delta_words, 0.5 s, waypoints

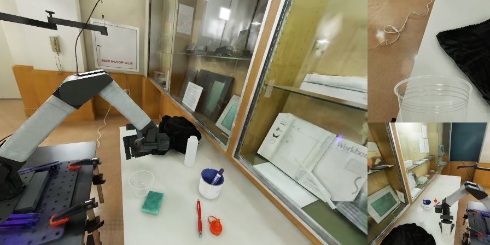R -181 470 587, -49 57 66, 82 3 57, 64. Camera 527, 5 41 91, 99 -13 0

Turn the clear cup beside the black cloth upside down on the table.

R right 26 up 31 near 23 tipnear 21 ccw 7 tipright 18 close 3
